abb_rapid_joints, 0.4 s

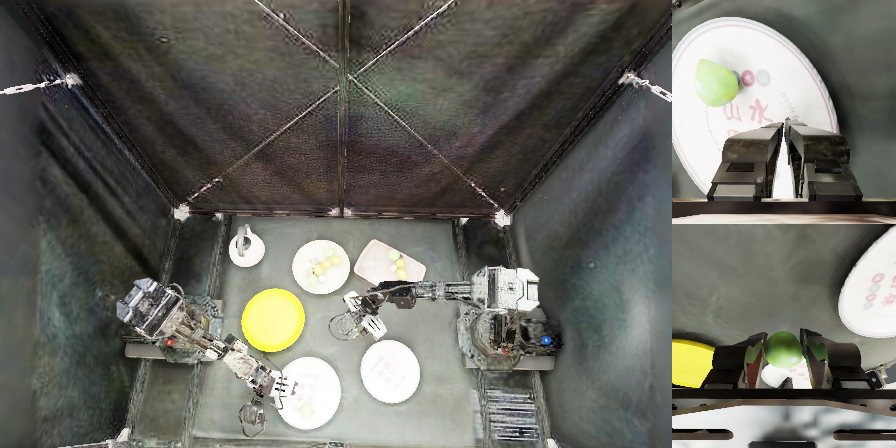R joints -10 10 25 32 41 -72, 4 -45 83, -29 33 -90, -76 -64 1, 34. L joints -28 7 48 4 7 70, -172 143 17, -21 -41 -89, 17 88 -45, 0. Camera -233 1 1252, 45 1 -89, 3 -100 0
T_ROB_R: MoveAbsJ [-10.3,10.4,24.6,31.5,41.1,-71.5], vmax, fine, tool0;
T_ROB_R: g_MoveTo 34.2;
T_ROB_L: MoveAbsJ [-27.9,7.2,48.4,4.2,6.6,69.6], vmax, fine, tool0;
T_ROB_L: g_MoveTo 0.0;

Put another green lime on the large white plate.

T_ROB_R: MoveAbsJ [-3.3,15.2,20.7,41.0,35.7,-74.0], vmax, fine, tool0;
T_ROB_R: g_MoveTo 0.0;
T_ROB_L: MoveAbsJ [-27.9,7.6,48.7,4.2,7.6,69.8], vmax, fine, tool0;
